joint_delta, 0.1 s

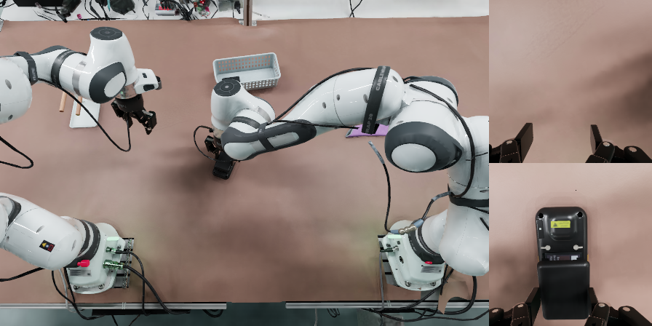R joints 44 42 21 -93 -4 132 85, 283 98 62, -20 7 -98, -36 -93 0, 56. L joints -26 -8 3 -144 1 124 -2, 358 377 166, -22 8 -97, -37 -93 0, 66. Camera -98 28 1036, 35 0 -94, -1 -100 0

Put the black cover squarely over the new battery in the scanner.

R502513498506499510499459 L500500500500500501500499
